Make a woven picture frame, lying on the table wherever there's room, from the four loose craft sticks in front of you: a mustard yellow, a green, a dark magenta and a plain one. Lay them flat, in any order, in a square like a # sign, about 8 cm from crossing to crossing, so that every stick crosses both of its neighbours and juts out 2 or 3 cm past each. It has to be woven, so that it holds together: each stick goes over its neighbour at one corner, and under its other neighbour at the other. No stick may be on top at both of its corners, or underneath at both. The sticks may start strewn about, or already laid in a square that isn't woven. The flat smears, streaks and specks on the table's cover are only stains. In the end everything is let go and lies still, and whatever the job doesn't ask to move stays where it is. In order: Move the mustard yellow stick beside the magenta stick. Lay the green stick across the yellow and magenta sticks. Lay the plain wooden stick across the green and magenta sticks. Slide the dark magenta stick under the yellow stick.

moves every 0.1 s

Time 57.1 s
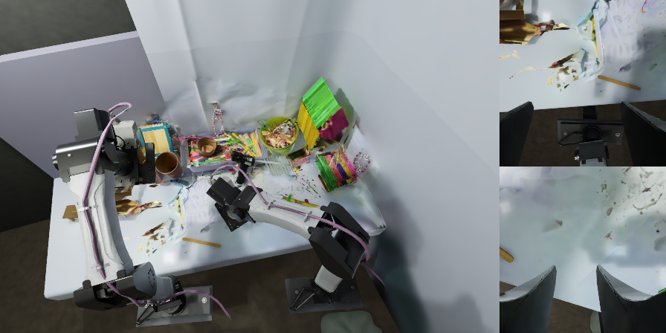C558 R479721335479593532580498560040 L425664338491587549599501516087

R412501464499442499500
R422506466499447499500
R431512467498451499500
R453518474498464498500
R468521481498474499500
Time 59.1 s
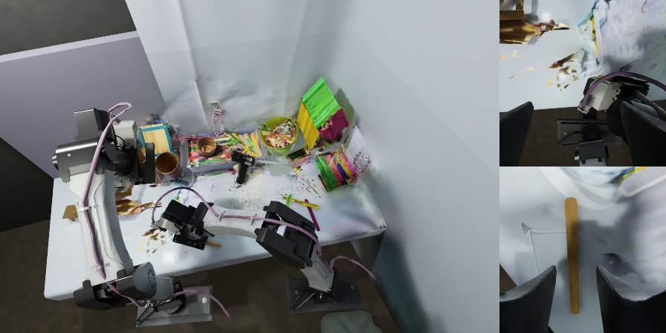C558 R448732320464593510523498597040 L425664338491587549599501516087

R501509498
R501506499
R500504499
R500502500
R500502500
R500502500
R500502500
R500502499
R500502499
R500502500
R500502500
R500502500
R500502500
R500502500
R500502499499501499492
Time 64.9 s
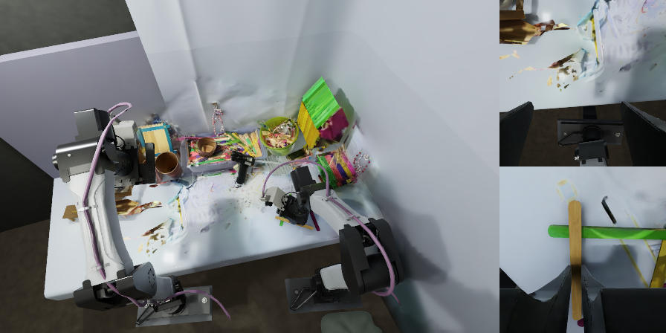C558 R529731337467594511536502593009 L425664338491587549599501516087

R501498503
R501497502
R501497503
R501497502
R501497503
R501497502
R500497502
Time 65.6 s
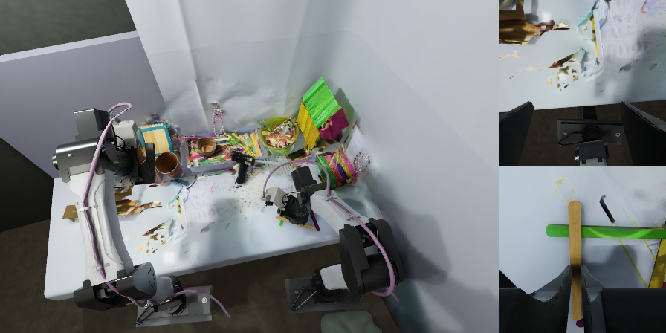C558 R529732337467593512536501593009 L425664338491587549599501516087

R500497502
R500498501
hold
hold
hold
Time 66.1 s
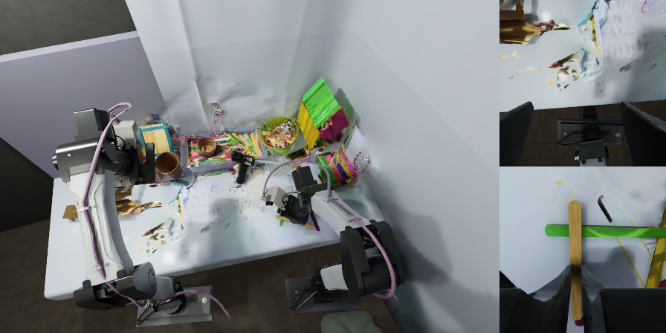C558 R529731338466593513536500593009 L425664338491587549599501516087

hold
R500500500500500500532
R500499500500500500532
R500493500500500500523
R500487500
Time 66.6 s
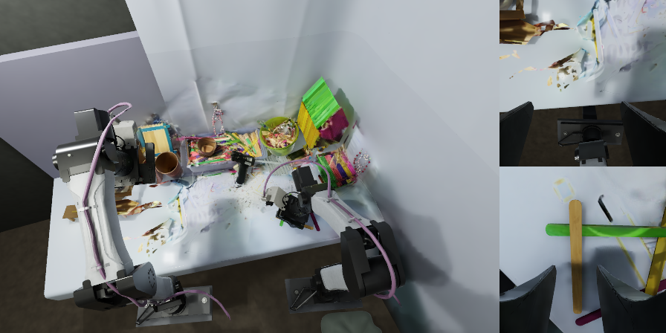C558 R529731338466593513536500593040 L425664338491587549599501516087

R500479501
R498472506
R501471513504506501500
R505474514504512501500
R520482516502533500500
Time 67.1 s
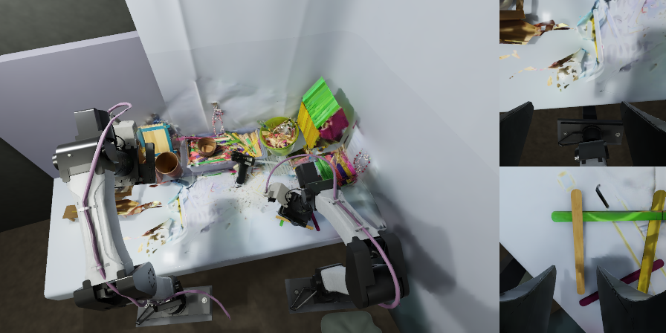C558 R531723337467593515542500591040 L425664338491587549599501516087

R533488518501552500500
R544496520501566499500
R549506515499572499500
R539516504495559499500
R528519499494545499500
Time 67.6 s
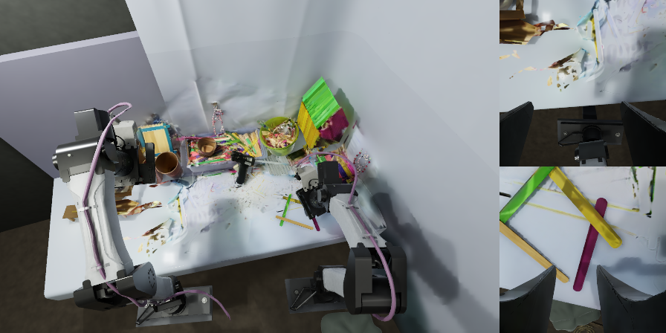C558 R547723347483592537589498545040 L425664338491587549599501516087

R515518498495527499500
R509519497496516498500
R506518496496509498500
R505516496496506498500
R505513497496505498500
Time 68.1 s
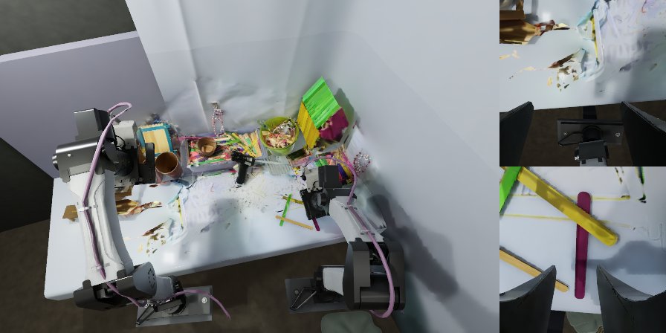C558 R550728347490592538596500526040 L425664338491587549599501516087

R505511498497504498500
R505509498497504498500
R504507498497504498500
R504506498497503498500
R504506498497503498500
R504506498497503498500
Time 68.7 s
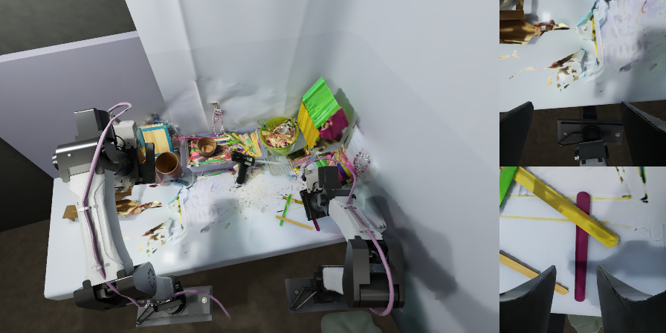C558 R550729347490592538597500526040 L425664338491587549599501516087

R504506498497503498500
R504507498498503498500
R503507499499502498500
R502508498
R501509497
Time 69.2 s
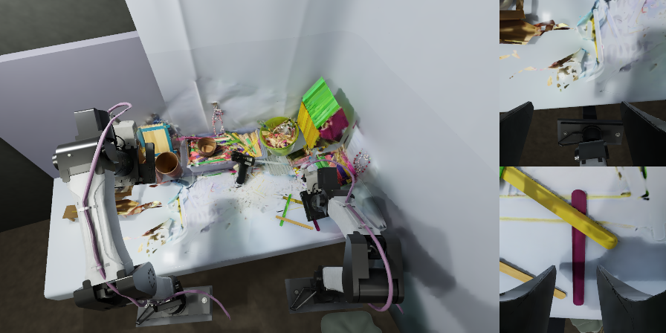C558 R551732347492593536597499524040 L425664338491587549599501516087

R500507498
R500504498
R500502499
R500502499
R500502499
R500502499
R500502499
R500502499
R500502499
R500502499
R500502499
R500502499
R500502499
R501502499499500500492
R501502498499500500492
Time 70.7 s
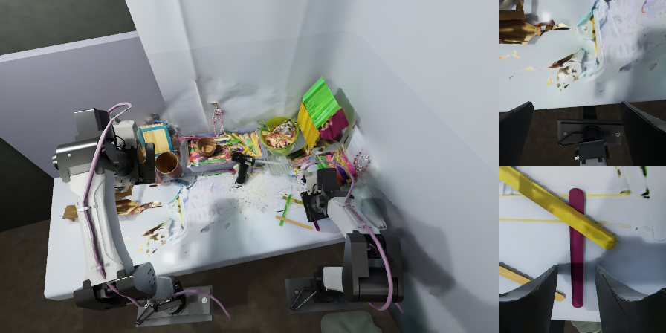C558 R552733347493593537597498523035 L425664338491587549599501516087

R501503498499500500484
R500503497499500500484
R500503497499500500484
R500502497499500500487
R500502497498499500489
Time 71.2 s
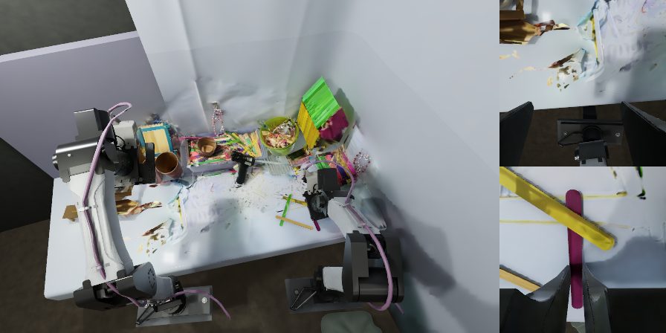C558 R552733347494593537597498522011 L425664338491587549599501516087

R499502497498499500492
R499501497499499500495
R499501497499499500495
R499501497
R499500498
R499498499
R499496501
R499495502498500500490
R499493502496500499490
R499493503495500498490
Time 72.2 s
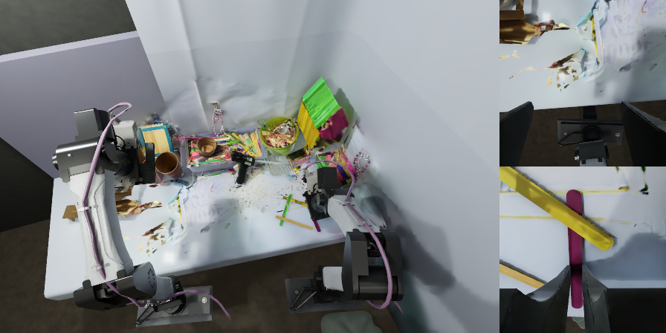C558 R552732346494594533597499522011 L425664338491587549599501516087

R500494504494500498490
R501494506497500498490
R500495506
R500496506
R500496506
R500495506
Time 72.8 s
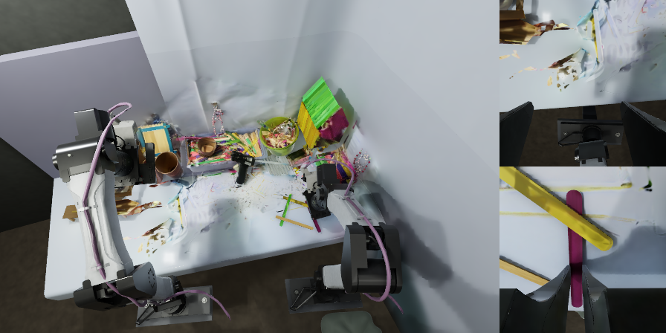C558 R552732345494596528597500522011 L425664338491587549599501516087

R500495506
R500496506
R500496505
R500496505
R500497505
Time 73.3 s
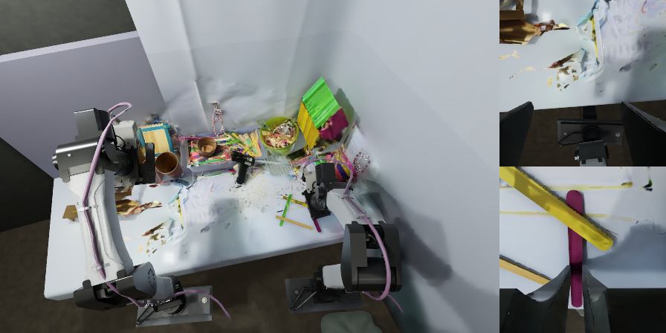C558 R552732345495596527597499523011 L425664338491587549599501516087

R500497505
R500497504
R500497504
R500498503
R500498502
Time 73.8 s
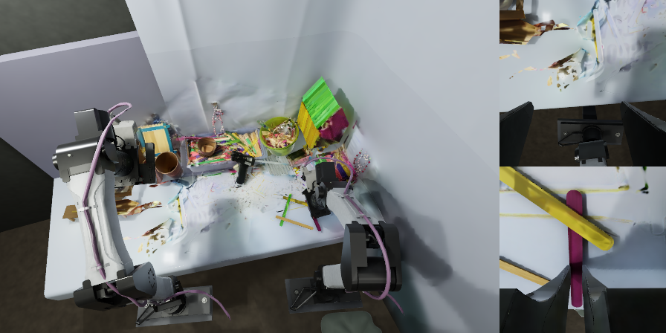C558 R552732346495596527597498523011 L425664338491587549599501516087

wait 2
R499499501501502500490
R499499501501503500490
R497499501501509500490
R496499500501515500490
R494499499501522500490
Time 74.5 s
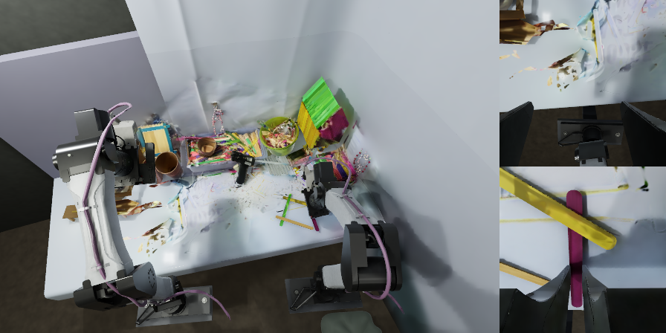C558 R551732346497596528599499514011 L425664338491587549599501516087

R494499498501527500490
R494499499501530500490
R494499499502533500490
R495499500502531499490
R497499500501529499490
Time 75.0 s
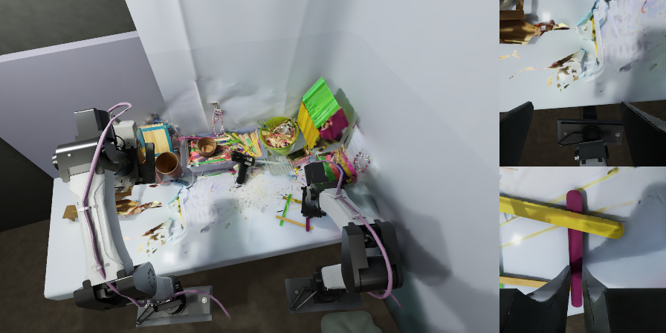C558 R549731346507596528598499480011 L425664338491587549599501516087

R499499500501522499490
R501500500500516499490
R502502499502509498490
R502503499504505497490
R502503498503503497490
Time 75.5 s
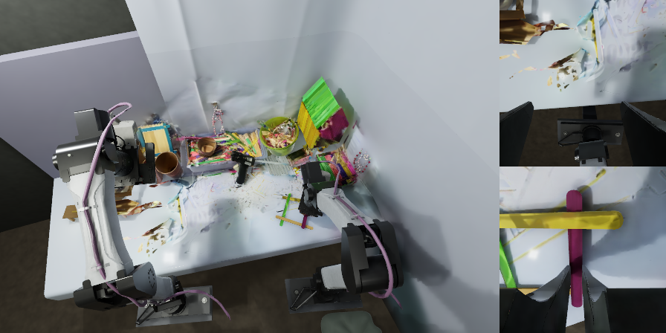C558 R549730348512594531594500465011 L425664338491587549599501516087

R504505493501502498490
R505505490
R504506490
R504505491
R503504493
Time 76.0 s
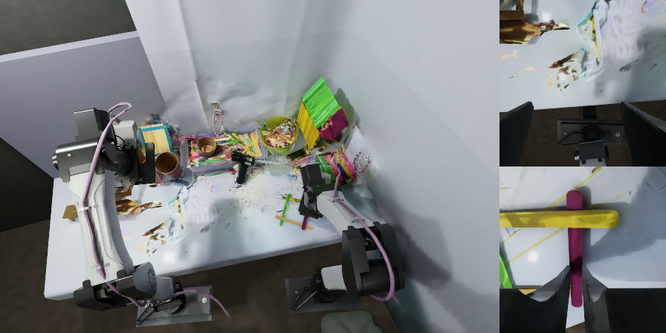C558 R549731347513594531593499464011 L425664338491587549599501516087

R502502496
R501501498
hold
hold
hold
hold
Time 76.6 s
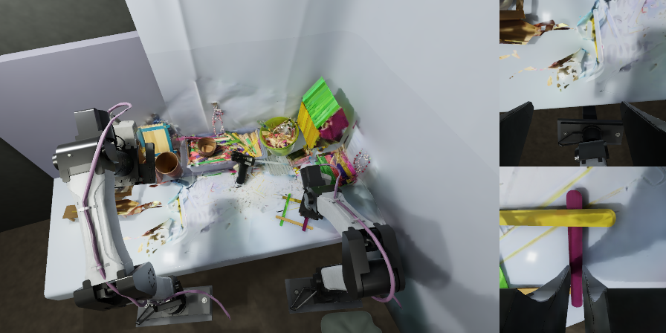C558 R550732346514594531593498464011 L425664338491587549599501516087

R500500501500500500526
R500499500500500500526
R500494500500500500520
R500488501
R500479501
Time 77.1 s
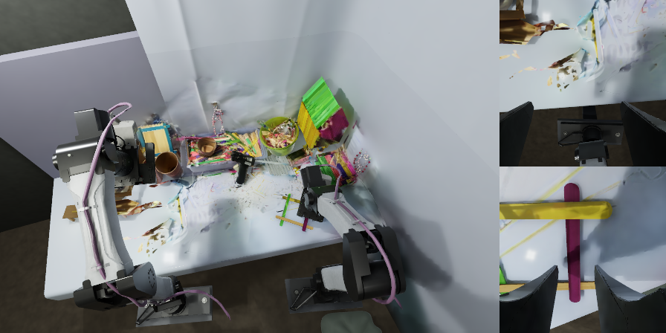C558 R550731345514595530593498464036 L425664338491587549599501516087

R499470506
R497457512507500499500
R497451513510500499500
R495447513511500498500
R495445513511500497500
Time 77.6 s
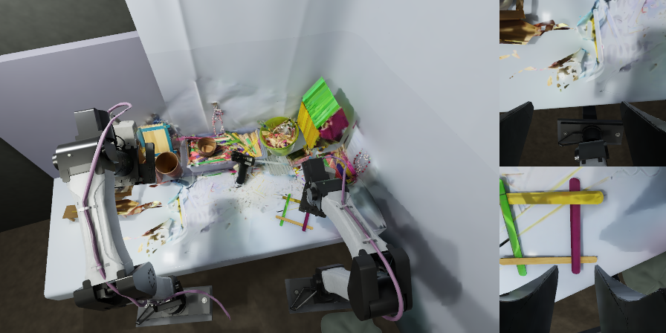C558 R549715345516593534593497464036 L425664338491587549599501516087

R494451513511500497500
R495457513512501497500
R496468510509501498500
R497475508507501498500
R499483506504501499500
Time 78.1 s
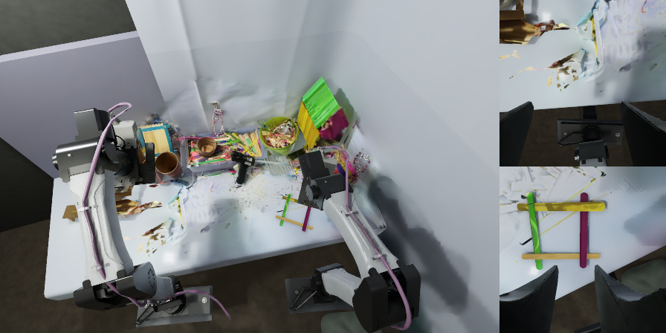C558 R548703347518588544594498465036 L425664338491587549599501516087

R499488505503501499500
R499490505
R499490505
R499491505
R499491504
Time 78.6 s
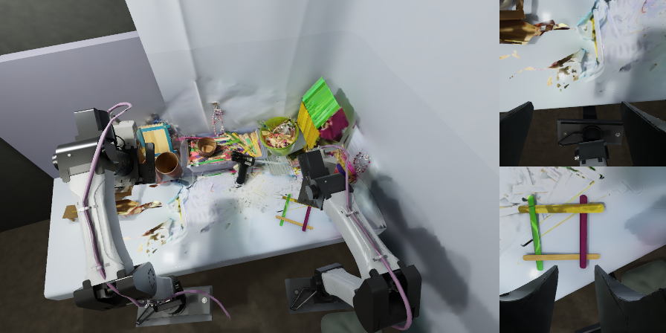C558 R548702348519587544593498464036 L425664338491587549599501516087

R499493504
R499496502
hold
hold
hold
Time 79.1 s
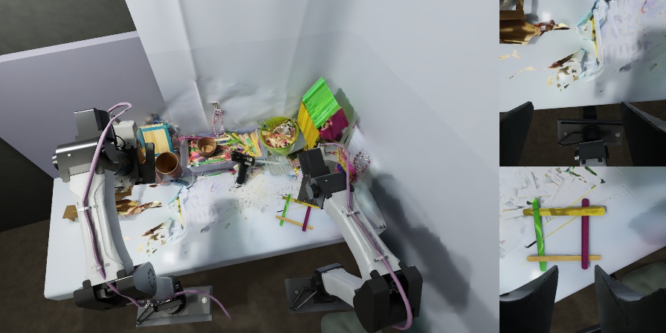C558 R547700349519587546593499464036 L425664338491587549599501516087

hold
hold
hold
hold
hold
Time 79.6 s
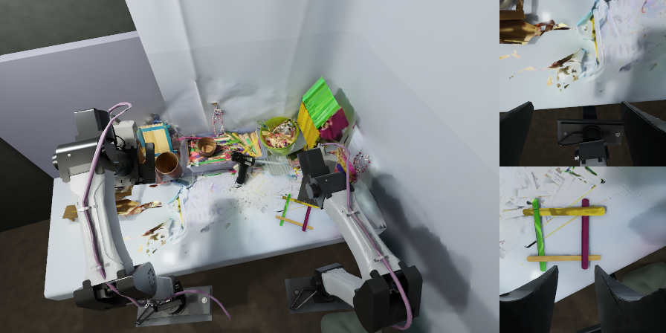C558 R547700349519587546593499464036 L425664338491587549599501516087

hold
hold
hold
hold
hold
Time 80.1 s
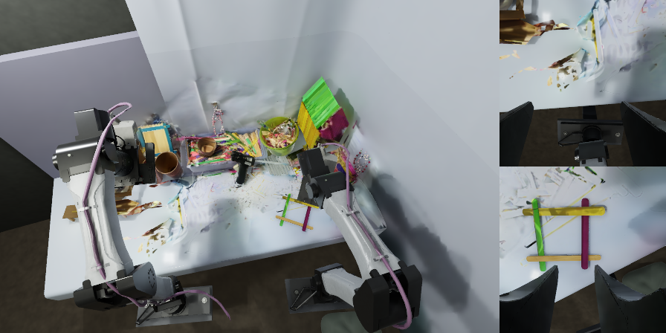C558 R547700349519587546593498464036 L425664338491587549599501516087

done
